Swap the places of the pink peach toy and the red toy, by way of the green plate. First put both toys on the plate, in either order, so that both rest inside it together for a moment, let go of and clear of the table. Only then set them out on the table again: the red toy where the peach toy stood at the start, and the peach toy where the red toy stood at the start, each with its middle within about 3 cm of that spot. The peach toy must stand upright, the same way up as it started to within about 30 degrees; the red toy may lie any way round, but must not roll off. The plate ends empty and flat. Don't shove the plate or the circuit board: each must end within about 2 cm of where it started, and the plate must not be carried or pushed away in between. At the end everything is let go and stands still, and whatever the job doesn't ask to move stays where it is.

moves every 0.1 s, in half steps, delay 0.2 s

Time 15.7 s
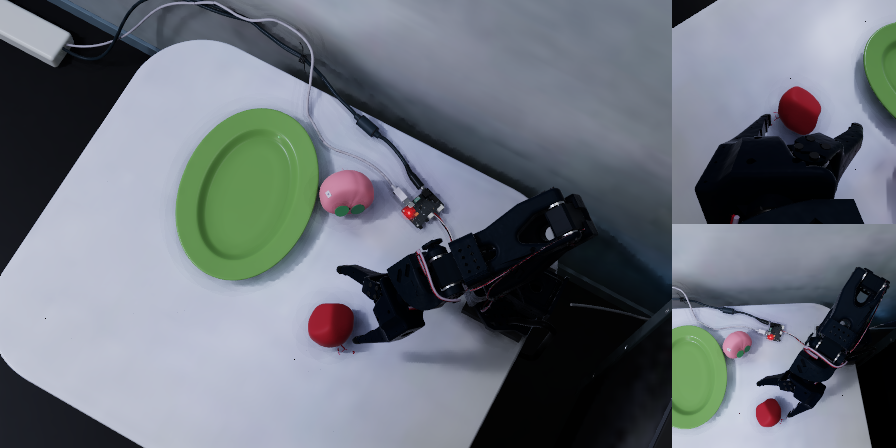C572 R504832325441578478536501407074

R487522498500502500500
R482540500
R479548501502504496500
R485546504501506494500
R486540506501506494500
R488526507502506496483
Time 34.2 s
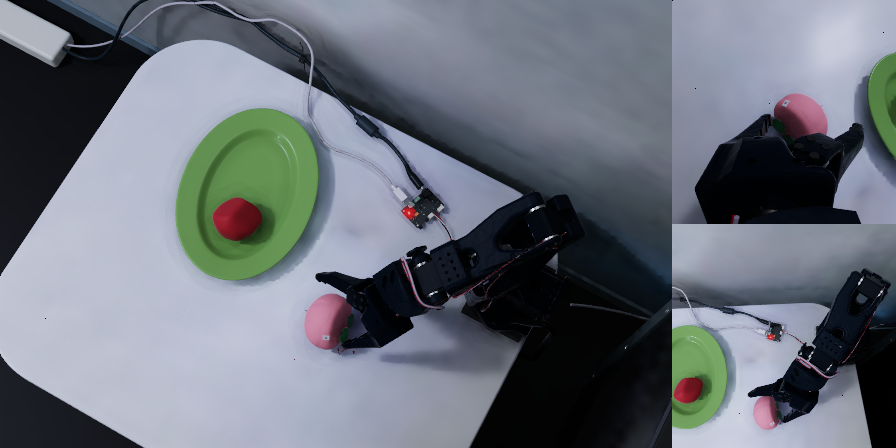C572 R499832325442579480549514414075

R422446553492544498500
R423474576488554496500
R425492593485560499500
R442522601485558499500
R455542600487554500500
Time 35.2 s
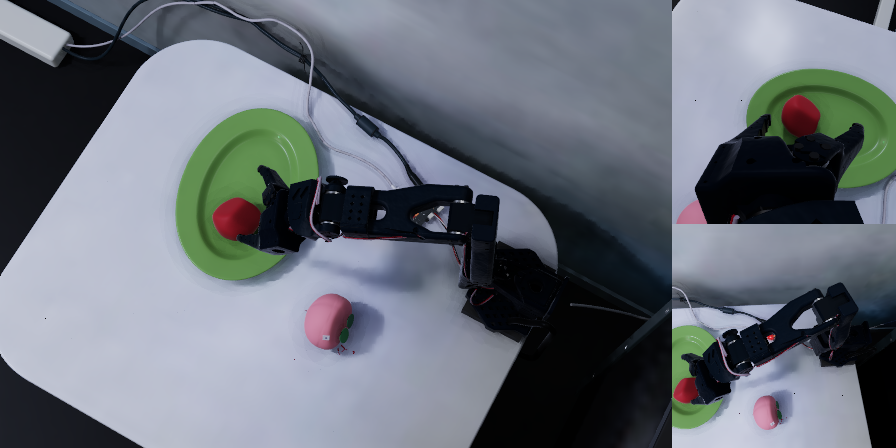C572 R472827355436576511485502401075

R500508504
R500502504
R500504504
R500504504
R500502504
hold
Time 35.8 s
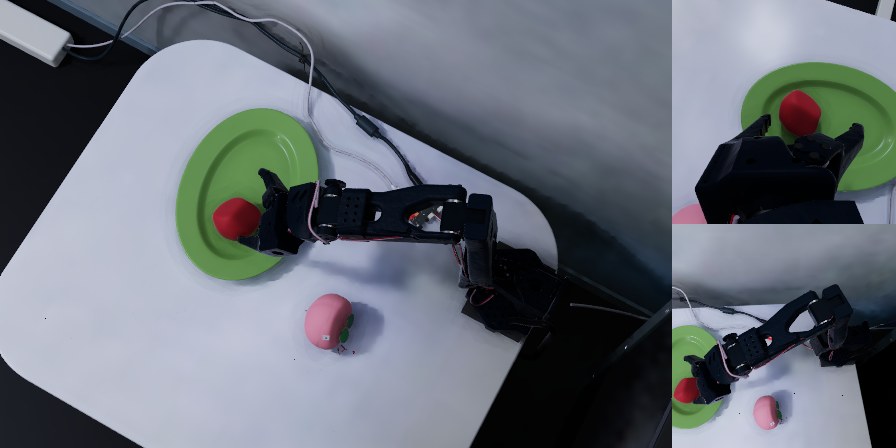C572 R472830356436576511485502401075

hold
hold
R495512502
R489522504
R484536505
R476544508
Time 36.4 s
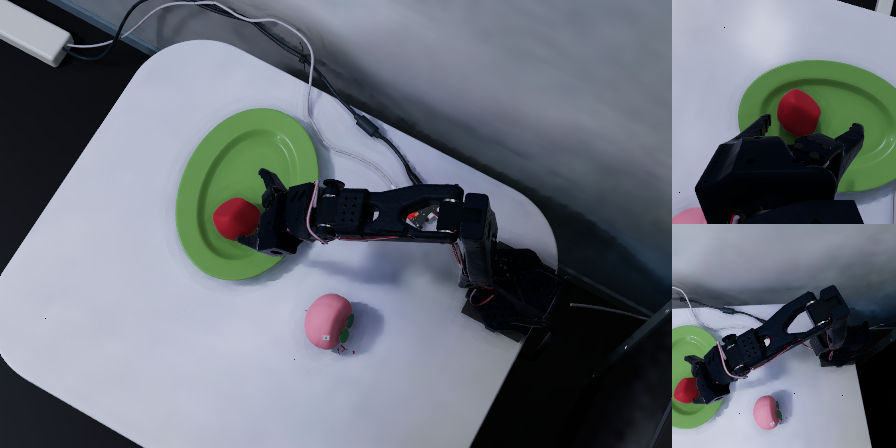C572 R472832356437577512483501401075

R479540510499502497500
R483530512
R487518509499502502482
R493510505499502502482
R495502506499502502460
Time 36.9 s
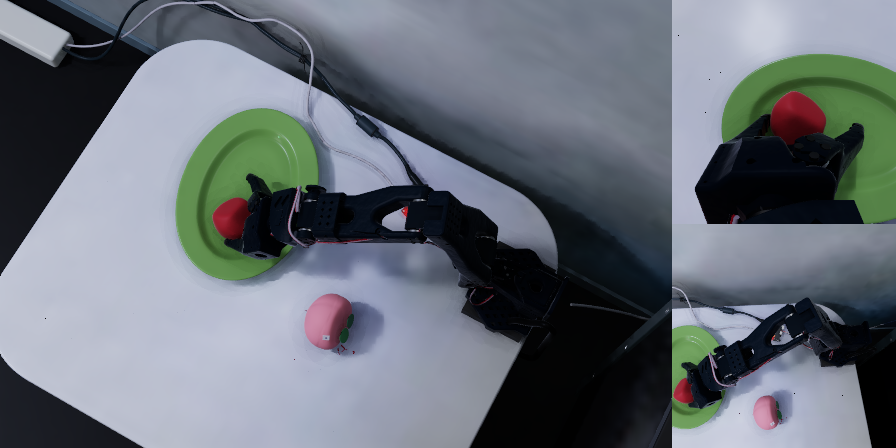C572 R467842359438577513482501402069

R497502505500502500460
R499502502500500500460
R502502501501500498460
R502494501501500498460
R502488501500500500460
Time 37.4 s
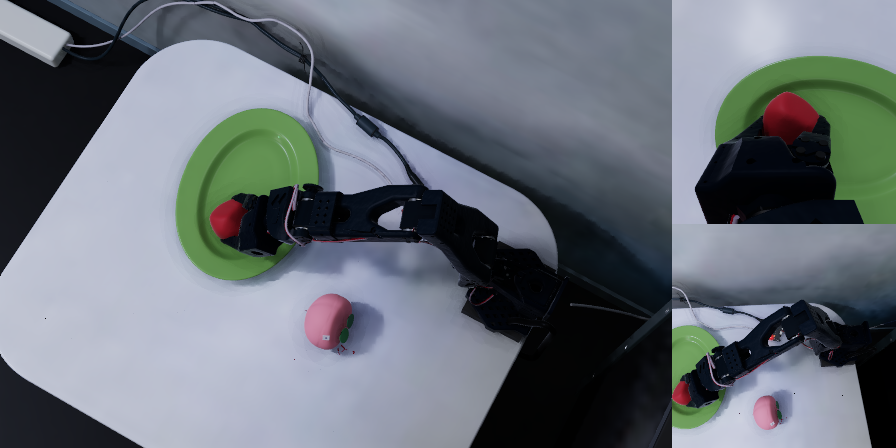C572 R466842360437577513480501402043

R506468501
R513454500
R512452499
R514468498500500500490
R509482500
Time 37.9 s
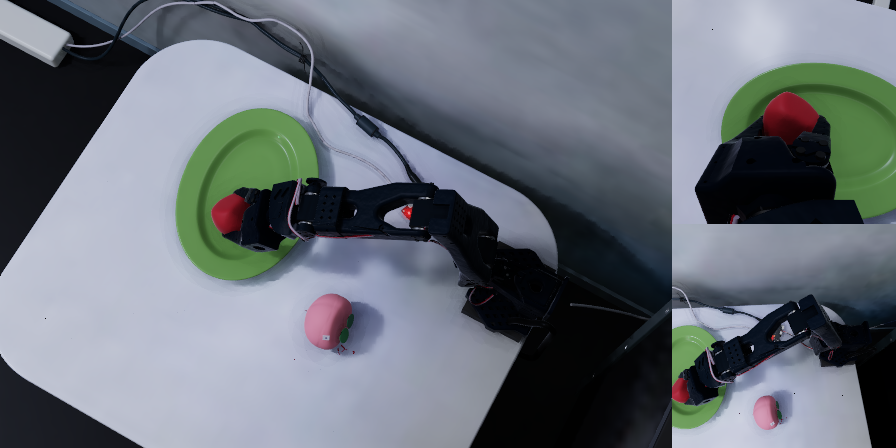C572 R468836360437576514480501402043

R502490501
R500494500
R500494500
R500494500
R500494500
R500494500
hold
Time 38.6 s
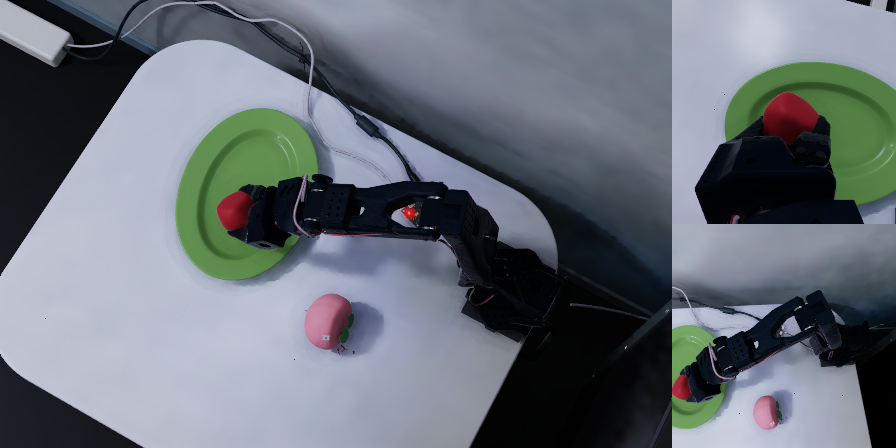C572 R469835360438577514480501402043

hold
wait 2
R516496503500504500490
R533492510499506502490
R560496518501512503490
R580500524501518503490
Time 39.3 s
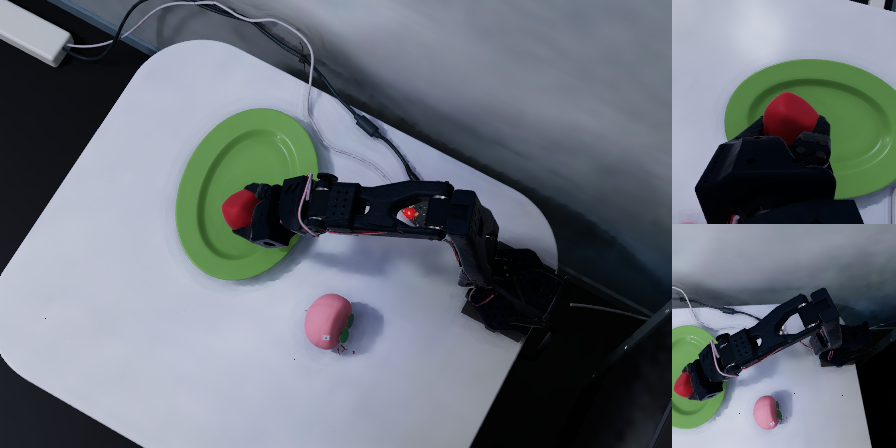C572 R473834361439578515478501403043

R594506526499522502490
R598508528500526504490
R582522525501524503490
R565532518501522503490
R538540510499512502490
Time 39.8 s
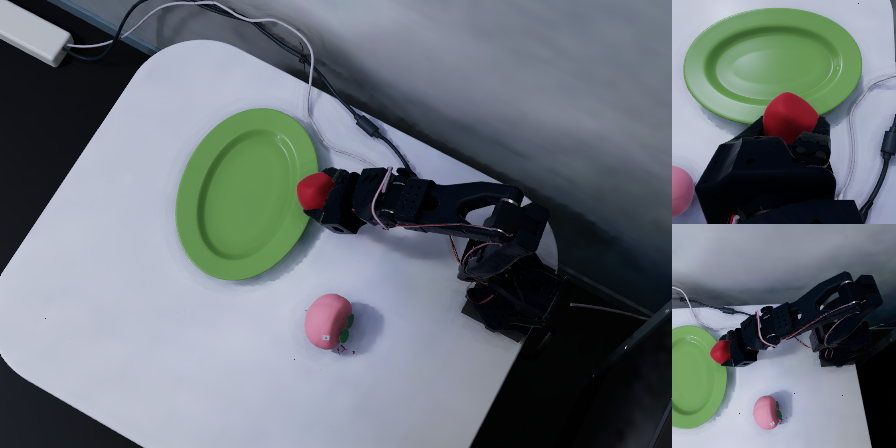C572 R494835367441577526460501408043

R515544505500506500490
R507538499
R505528498
R501514498500500500514
R502506496
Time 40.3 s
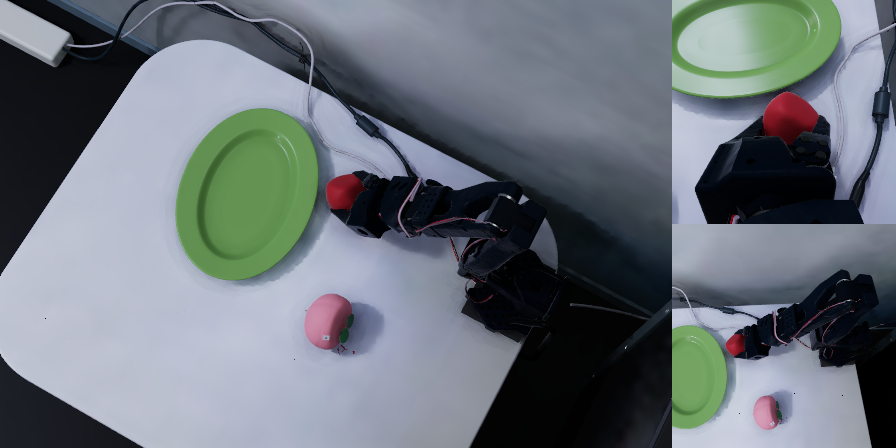C572 R501844369442575532453501412043

R500502491499496497520
R497500487499494497511
R498500490498496499506
R500502496
R502502496
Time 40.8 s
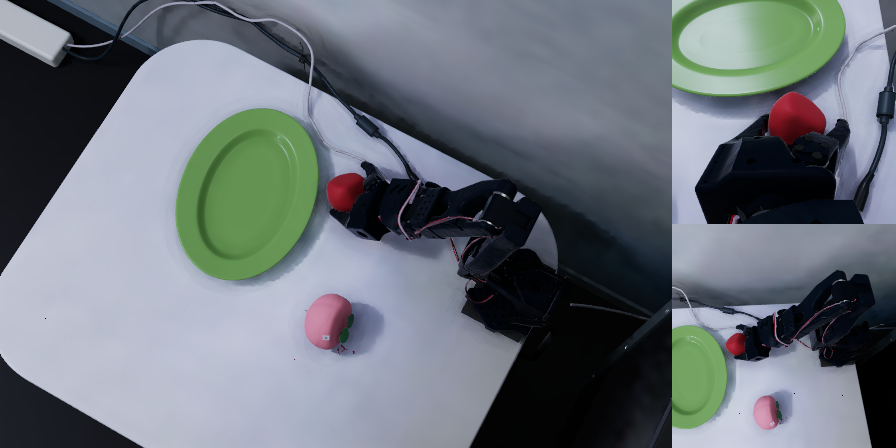C572 R500844369441575531454501411063

R502504496
R500502496
R500502496
R502502496
R501504498
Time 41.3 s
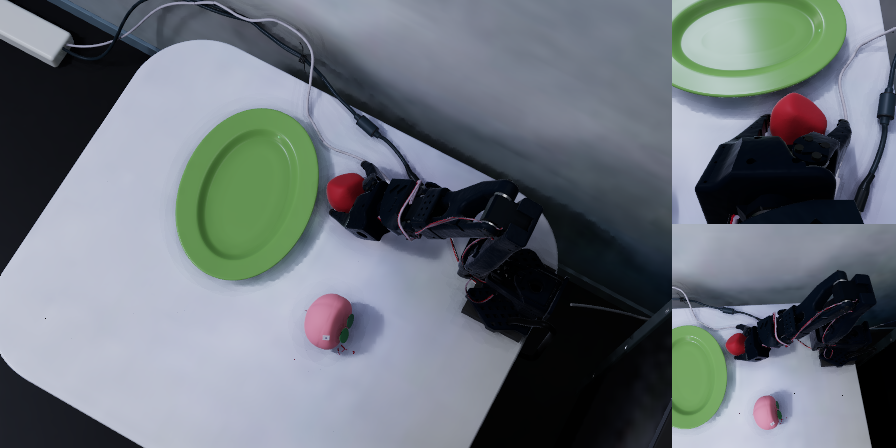C572 R500844368441575531454501411064

hold
hold
R501486498
R502472496
R504452496503498504500
R509440491
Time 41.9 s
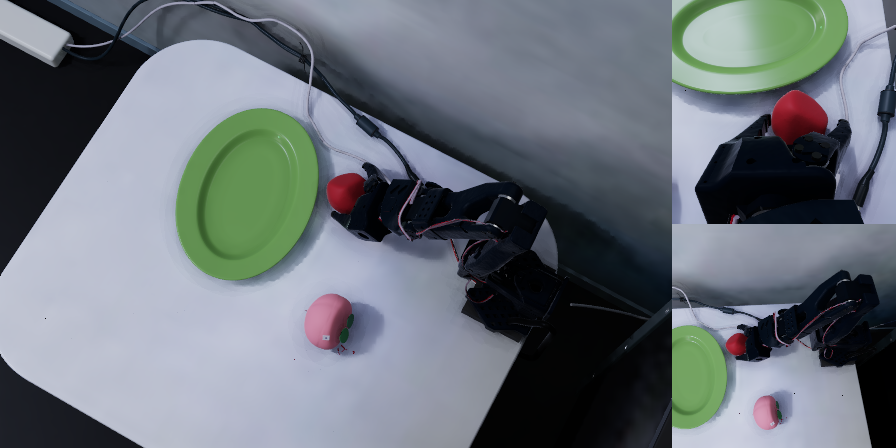C572 R501843368442576530454500411064

R514438489503498504519
R518438486503498504519
R515452487503498504515
R511468492503498504505
R506486496
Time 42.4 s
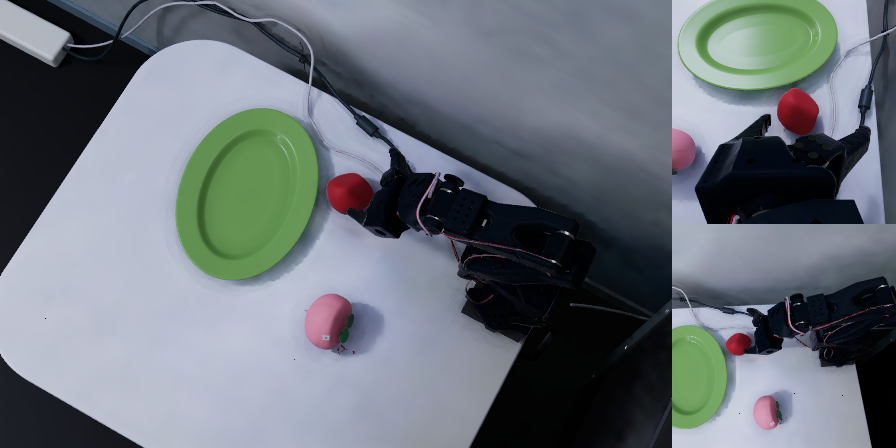C572 R506830364443577528456500410081

R500494500
hold
hold
hold
hold
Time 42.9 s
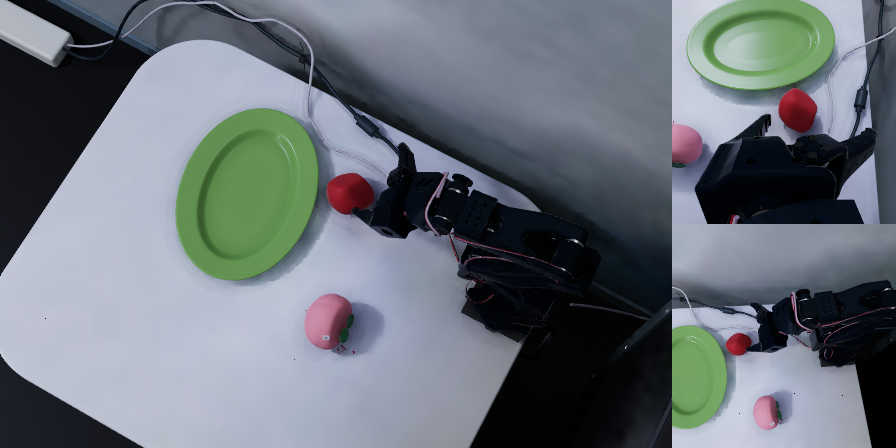C572 R507827363442576529456500410084

hold
hold
hold
hold
hold
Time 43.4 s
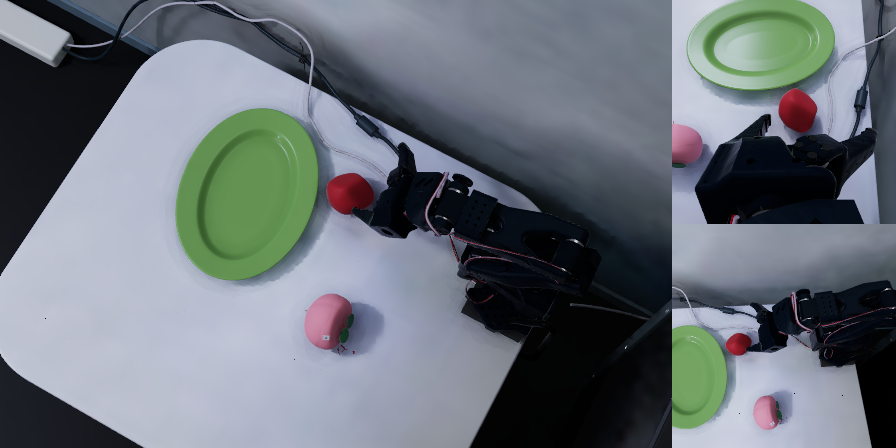C572 R507827363442576529456500410084

hold
hold
hold
hold
hold
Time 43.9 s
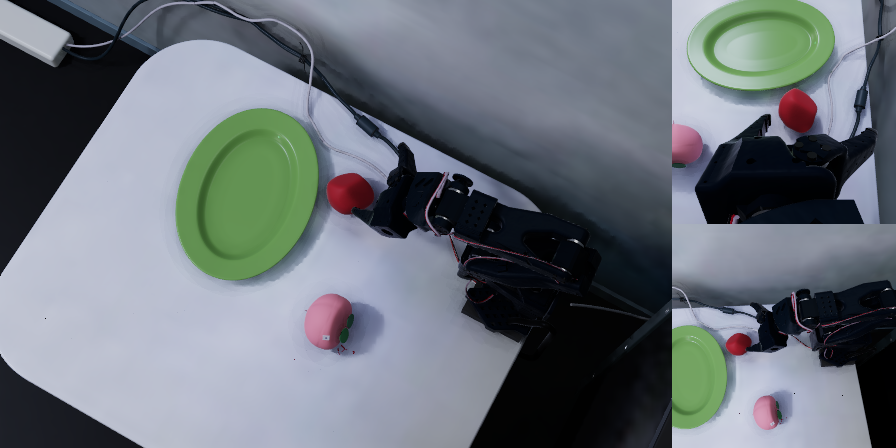C572 R507827363442576529456500410084

done
